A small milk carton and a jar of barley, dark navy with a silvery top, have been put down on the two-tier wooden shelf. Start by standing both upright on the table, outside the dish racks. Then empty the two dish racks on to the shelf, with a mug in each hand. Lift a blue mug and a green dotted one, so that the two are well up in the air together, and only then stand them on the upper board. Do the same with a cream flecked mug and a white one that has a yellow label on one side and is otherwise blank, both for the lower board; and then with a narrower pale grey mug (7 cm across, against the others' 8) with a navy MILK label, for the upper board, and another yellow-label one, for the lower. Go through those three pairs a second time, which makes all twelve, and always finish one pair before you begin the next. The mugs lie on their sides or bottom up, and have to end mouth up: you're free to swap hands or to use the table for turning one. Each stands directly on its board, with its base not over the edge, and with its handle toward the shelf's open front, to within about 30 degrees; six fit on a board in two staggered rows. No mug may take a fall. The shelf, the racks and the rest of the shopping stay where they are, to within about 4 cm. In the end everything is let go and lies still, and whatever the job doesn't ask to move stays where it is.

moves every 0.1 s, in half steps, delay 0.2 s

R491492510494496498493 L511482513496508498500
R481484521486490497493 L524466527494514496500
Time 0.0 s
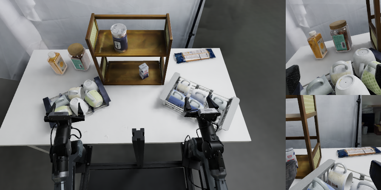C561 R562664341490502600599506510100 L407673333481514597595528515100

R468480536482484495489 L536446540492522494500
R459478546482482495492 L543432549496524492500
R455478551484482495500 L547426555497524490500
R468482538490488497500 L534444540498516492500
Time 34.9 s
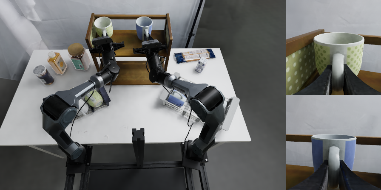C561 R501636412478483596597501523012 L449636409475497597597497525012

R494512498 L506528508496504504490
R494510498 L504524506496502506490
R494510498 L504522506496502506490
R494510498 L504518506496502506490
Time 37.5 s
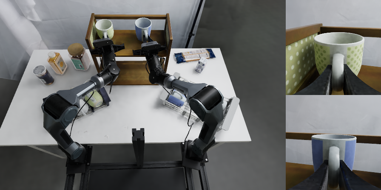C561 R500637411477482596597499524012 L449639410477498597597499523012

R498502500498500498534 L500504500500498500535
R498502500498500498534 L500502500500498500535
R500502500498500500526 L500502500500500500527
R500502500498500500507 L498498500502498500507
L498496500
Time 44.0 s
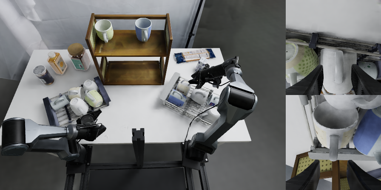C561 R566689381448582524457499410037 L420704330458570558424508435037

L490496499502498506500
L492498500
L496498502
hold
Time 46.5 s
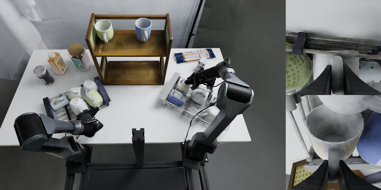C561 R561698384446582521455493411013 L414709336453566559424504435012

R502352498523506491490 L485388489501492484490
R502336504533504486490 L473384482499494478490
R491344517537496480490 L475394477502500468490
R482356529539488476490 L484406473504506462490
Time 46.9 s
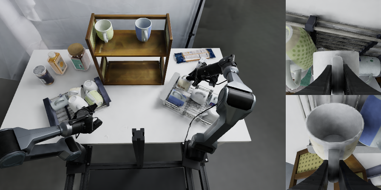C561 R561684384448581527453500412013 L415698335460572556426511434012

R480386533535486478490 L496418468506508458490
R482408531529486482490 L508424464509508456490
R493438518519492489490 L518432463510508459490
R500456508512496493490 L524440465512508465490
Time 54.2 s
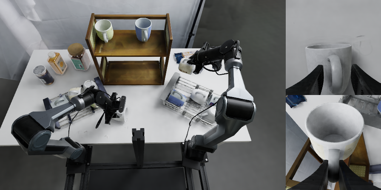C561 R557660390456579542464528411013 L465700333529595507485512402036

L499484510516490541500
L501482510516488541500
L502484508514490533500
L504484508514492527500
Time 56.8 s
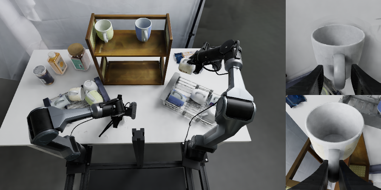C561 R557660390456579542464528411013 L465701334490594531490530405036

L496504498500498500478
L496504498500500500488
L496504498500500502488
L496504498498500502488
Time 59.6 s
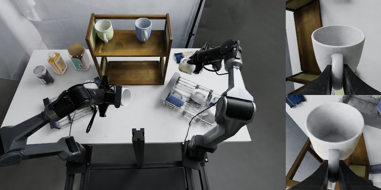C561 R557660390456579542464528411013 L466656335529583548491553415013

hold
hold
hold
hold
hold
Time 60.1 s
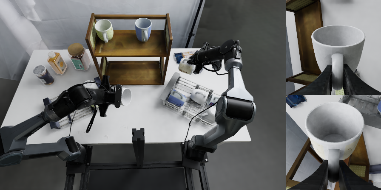C561 R557660390456579542464528411013 L466656335529582549491553416013

hold
R489506489504494496490 L497508516500496494490
R479512477508488492490 L494516532503490488490
R466520460515478485490 L491526554507484478490
R451526451521470479490 L490532566508480470490
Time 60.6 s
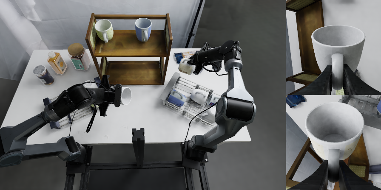C561 R557661389457579543465529411013 L466656336530581550494554416013

R460518464517474485490 L493522550508486474490
R460520464519474483490 L495520554508486472490
R456524459523472481490 L494522560510482469490
R464518468519476485490 L497516550508486474490
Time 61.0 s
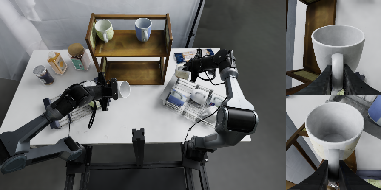C561 R550664381457579544479538410013 L463662346534575557511557418013

R458520467521474483490 L497520554508484472490
R454522465523472481490 L494526564508480468490
R442528463529466478490 L492536576510474463490
R440530464531464478490 L489536580510470461490
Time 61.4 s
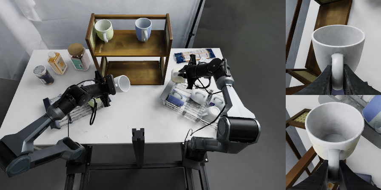C561 R544668375457578546494548413013 L461665354538567564527558423013

R440530470533464478490 L491532578512468461490
R439528476533464478490 L491528578512468461490
R437528484535466478490 L492526574512466463490
R439526488535466478490 L490524572512462463490
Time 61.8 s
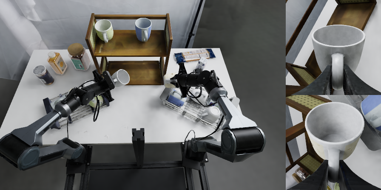C561 R534673368456575549516560422013 L459672366539556573550554432013

R440526494537466476490 L490522568512460465490
R442526501537466476490 L488522565514458469490
R443528511538468474490 L490522562514458469490
R445534519536470472490 L493522558514458471490
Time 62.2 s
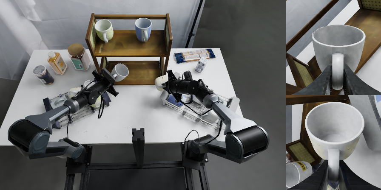C561 R524679364454571553537569438013 L457678377533545583572545447013

R448536531536472468490 L493520554514456471490
R452534539536472466490 L493518552514456473490
R457532550536474464490 L495512554514456473490
R459528556536474462490 L495510554516456473490
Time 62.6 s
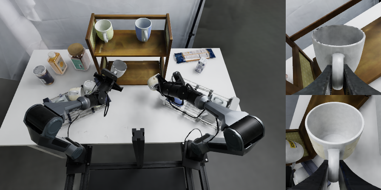C561 R515684366454568557554572458013 L456683386518537591588536468013

R460522566538476462490 L495512552516456473490
R460518570538476460490 L495516550516456473490
R462518574539476458490 L493518550516456475490
R463518576537480458490 L493520550518456475490
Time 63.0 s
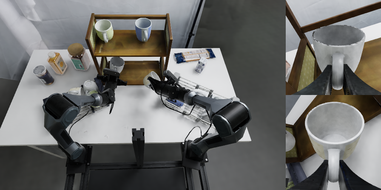C561 R510691373459567562571566476013 L455687394500530596597525493013

R467518578535480458490 L489524553518456475490
R467518578535480456490 L487528557515456477490
R467516578535478456490 L485530557513464481490
R465514576533478456490 L483528555511470485490
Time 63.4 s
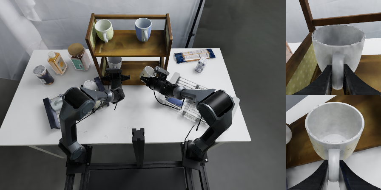C561 R505695385465564568585553494013 L454692403480524595598511518013

R465510576533476458490 L485524547509478490490
R463508578531474458490 L484520541508484492490
R473506581531472458490 L486518525506490496490
R483502585529470458490 L493518516504494498490
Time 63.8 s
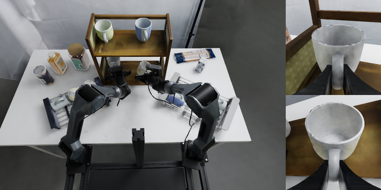C561 R500699396470561573594533511013 L453698411467522592594502533013

R503502580524474463490 L498514508
R516502573520478467490 L500510506
R513500551513484477490 L500502504
R510504539511486481490 L500506502
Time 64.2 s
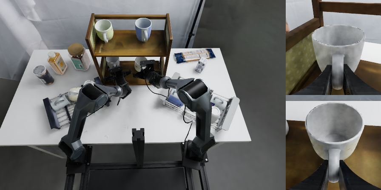C561 R498701408471559576595514526013 L451702414464522591593500536013

R506506532509488485490 L502508502
R502504526509488488490 L502508502
R499508518507492490490 L502512502
R497510514506494492490 L502514500
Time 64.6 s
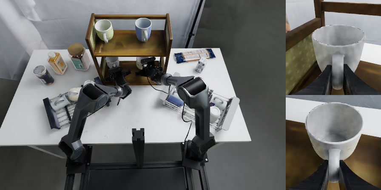C561 R501703414471559576595505532013 L451703414463520591593499537012

R495506512506496494490 L502514500
R495506512506496494490 L502514500
R497504512506496496490 L504512500
R497506512506498496490 L504512500
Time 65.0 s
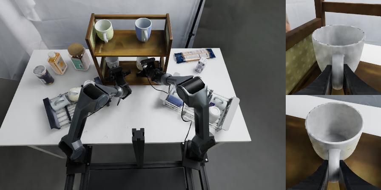C561 R501706414471560575594503534013 L451703414463519591593499538012

R497510510506498496490 L504512500
R498514508504498496490 L502512500
R498516504 L502512500
R498516502 L502510500
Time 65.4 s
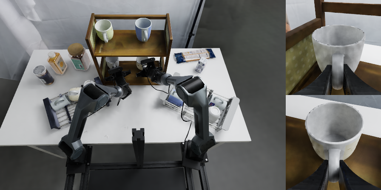C561 R501706415471559576594502534013 L451703414463519591593499538012

R498514502 L502510500
R498514500500496494490 L502510500
R498514500500496494490 L502508498
R498514500500496494490 L502508498
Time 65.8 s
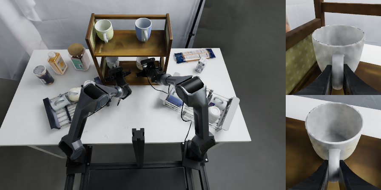C561 R501706415471558576594503534013 L451703414463518591593500537012

R498514500 L502508498
R498514500 L500508498
R498512500 L500508500
R498512498 L500508500
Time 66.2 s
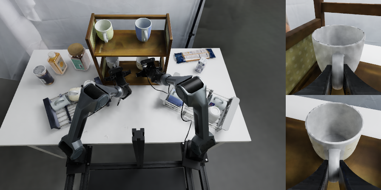C561 R501706416471558576594502534013 L451703414463518591593499537012

R500512498 L502506498
R500510496 L502506498
R500510496 L502506498
R500510496 L500506500
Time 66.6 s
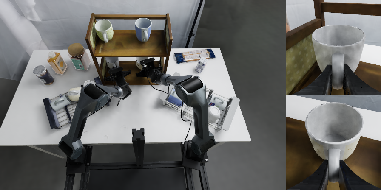C561 R501706416471557577594500535013 L451703414463518591593499537012

R500508496 L500506500
R500508496 L500506500
R500508496 L502506500
R500508496 L502506498
R500506496 L502504498
R500506496 L500504500
R500506496
R500506498
R500506498
R500506498
R500504498
R500504498
R500504498498500500519 L500502500498500500534
R500504498498500500519 L500502500498500500534
R500504498498500500514 L498496500500498502526
R502482506 L492474500506496500507
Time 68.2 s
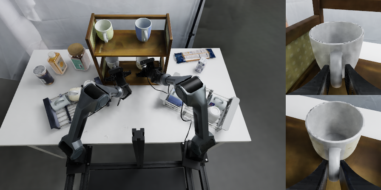C561 R500708415471559576593500536022 L452706414465521591593500536029

R501470510508502504500 L492470500508496500500
R501472510508502502500 L494472502508496500500
R501474510508502502500 L494476500506496500500
R504472492506502500500 L496484500
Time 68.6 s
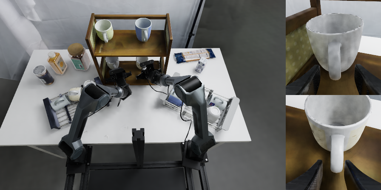C561 R500711414471561574593501536030 L452707414465522591593501536045

R508474474502504498500 L498490500
R499474448502498494500 L507496486
R486474429502494492500 L512502471498502500500
R478478433502492492500 L514504467
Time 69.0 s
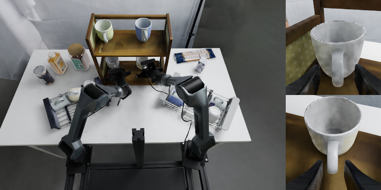C561 R502706413472559576594500534030 L451704414463520591593500537045

R486478427503486488500 L515498451492506502500
R499478422503480484500 L512490439490510503500
R505480420503476482500 L510486432490512503500
R518482427501472480500 L500486428484520507500
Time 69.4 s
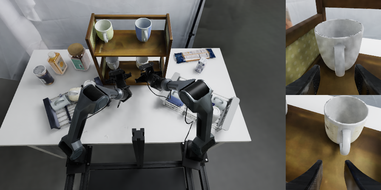C561 R500702402472559575592495538030 L452703408464522591593503536045

R532482432499468478500 L491486423479526511500
R531488442497470478500 L490490433479526511500
R543490446497468476520 L485490441477530513500
R555490447498466474520 L479492443475532515500
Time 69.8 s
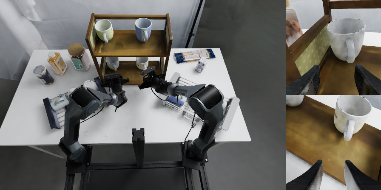C561 R504697391467561572585486550030 L449699396470527592596508528045

R551494455495472478510 L483496453479530513500
R555496453496472474520 L468496460477530513500
R559496451496470472520 L460494462475532515500
R553496455496474474511 L462496468477528513500
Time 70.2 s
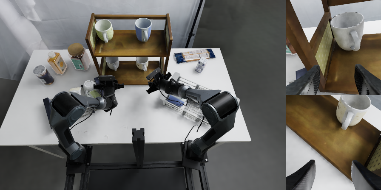C561 R513694384464565567575478562053 L445695387482535592598517513045

R557498455494474470520 L456498467477530517494
R563498452494476466520 L446498469475530517494
R557500457494480470510 L454500471477528515500
R559504457492482469500 L452500469475528517500
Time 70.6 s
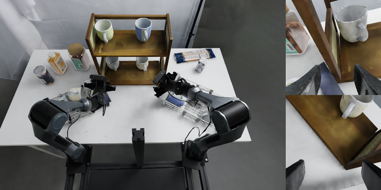C561 R522691378464570561561468572082 L436692382491544589597524498042

R561506456492482467500 L446498467473530518500
R555508459494484470500 L452502469475526517500
R557510457494482466500 L450502465473526518500
R561510456492482463500 L444498463471524520500
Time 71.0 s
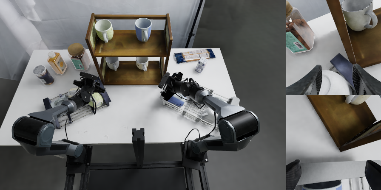C561 R531689372470576557548461578087 L426689378498553585594530483040

R554510461492484467500 L452494469475522519500
R559512459492484465500 L450496463473522520500
R563514458492482461500 L444498457469522522500
R552512463492486467500 L454500463473518516500
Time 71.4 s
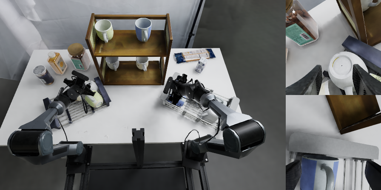C561 R539689366478582553534455583087 L416688373501563577588536469040

R556514461490486465500 L452504457471518518500
R563514458490484461500 L447506451469518520500
R552512463490486467500 L456504459473514516500
R556514461488486465500 L452508457469516518500
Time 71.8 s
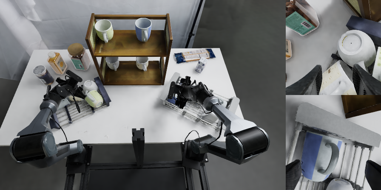C561 R547690361488586550519452586087 L407687367501573568581540456040

R562514460488486461500 L447510453465516520500
R552512465490488467500 L456510459471512514500
R558514463488488465500 L452518457467514516500
R562514460484486461500 L445526453461514516500
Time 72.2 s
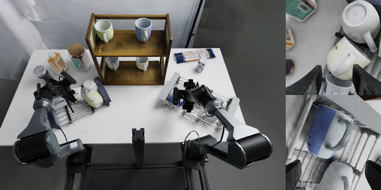C561 R556691356500588547504453588087 L398687360497582557572542445040

R575516452483484453500 L435532450453516517500
R579516451481484451500 L433538448451516517500
R581516451479484449500 L446538457455514513500
R579514453477486451500 L458536465461512510500
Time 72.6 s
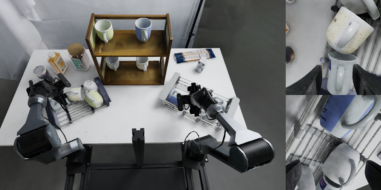C561 R565692350514590542489459591087 L388689354491590542563538432040

R577516456477486451500 L477526479474508504500
R572514460477488453500 L489516485484504501500
R556510471482490463500 L497510490490502499500
R547510477484492469500 L498508492492500498500
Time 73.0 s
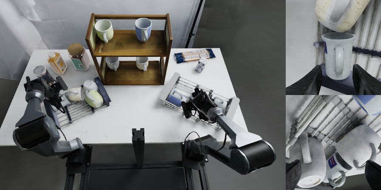C561 R577694344533588535473473592087 L382693350487595528557530424040

R541512480484494471500 L500508492492500498500
R541514480484494473500 L500508492492500498500
R537512482485496475500 L500506494494500498500
R531512484487498479500 L500504496
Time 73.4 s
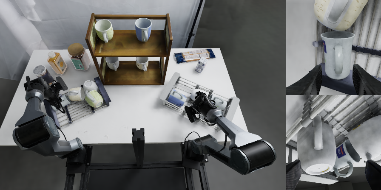C561 R583695341543584533465482592087 L382694349488596527557529423040

R527510486487500481500
R527510488487500483500
R527510488487500483500
R527510488489500481500
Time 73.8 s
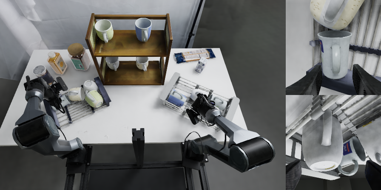C561 R586696340549582531462489592087 L382694349488596525557527422040

R525510489489500483500
R521506489491502487500
R515504491492502492500
R513504491494502492500
